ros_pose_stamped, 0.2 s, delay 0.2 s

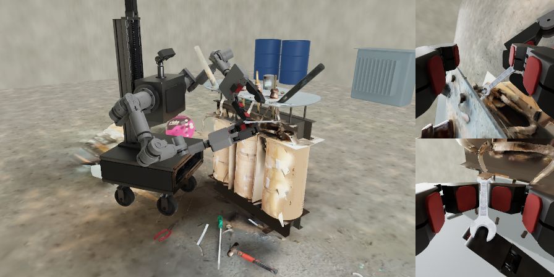R 653 -128 694, 85 37 36, -40 91 2, 2. L 624 -166 781, 65 -58 -50, -55 10 -83, 106. Camera 945 -1737 1199, -32 88 -34, 94 34 0
right_pose: {position: {x: 0.6532, y: -0.1281, z: 0.6941}, orientation: {x: -0.110, y: 0.554, z: 0.176, w: 0.807}}
right_gripper: {position: 0.0017}
left_pose: {position: {x: 0.6242, y: -0.1659, z: 0.7809}, orientation: {x: -0.465, y: 0.729, z: -0.484, w: 0.135}}
left_gripper: {position: 0.1060}

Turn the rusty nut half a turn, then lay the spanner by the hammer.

right_gripper: {position: 0.0000}
left_pose: {position: {x: 0.6255, y: -0.1651, z: 0.7832}, orientation: {x: -0.467, y: 0.727, z: -0.485, w: 0.136}}
